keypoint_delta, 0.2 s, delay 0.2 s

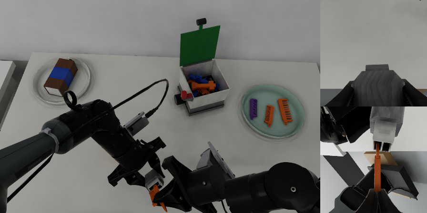R 2 505 93, -76 64 -9, 58 61 -53, 4. L -16 596 156, 51 81 -30, 79 -29 54, 39. Camera 688, 0 86 51, 100 0 0

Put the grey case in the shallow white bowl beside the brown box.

R501507512502502497497496502 L500500501469511479530488521
